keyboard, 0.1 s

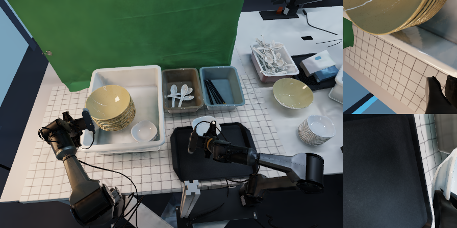R 138 812 392, -9 78 62, 18 -60 78, 3. L -406 736 399, -16 86 49, 34 51 -79, 16. Camera 990, -1 84 54, 100 2 0

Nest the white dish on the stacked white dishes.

R> a25 r6 w4 q4 x3
